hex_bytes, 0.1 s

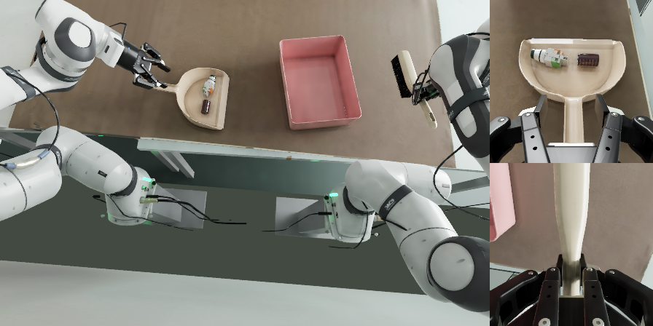R 528 736 389, 0 100 0, 99 0 11, 21. L -254 797 499, 66 75 -8, -9 -2 -100, 59. Camera 926, 1 97 26, 100 -1 0

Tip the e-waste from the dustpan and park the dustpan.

800800800800800800FF17DB8008017FB7F780B526
